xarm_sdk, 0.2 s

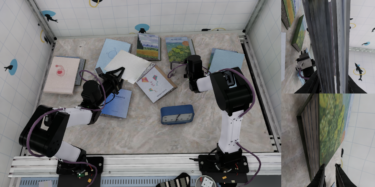R 512 -207 54, 90 2 -44, 44 1 90, 13. L 361 112 189, 80 -60 -2, 9 8 99, 25. Camera -172 -7 943, 49 5 -87, 0 -100 -5
right.set_servo_cartesian([512.3, -206.8, 53.7, 116.2, 0.0, 91.3])
right.set_gripper_position(119)
left.set_servo_cartesian([361.3, 112.1, 189.4, 91.2, 6.7, 53.2])
left.set_gripper_position(228)

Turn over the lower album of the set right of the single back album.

right.set_servo_cartesian([489.8, -219.2, 59.3, 119.6, 0.5, 88.4])
right.set_gripper_position(202)
left.set_servo_cartesian([361.3, 112.1, 189.6, 91.1, 6.7, 53.2])
left.set_gripper_position(0)
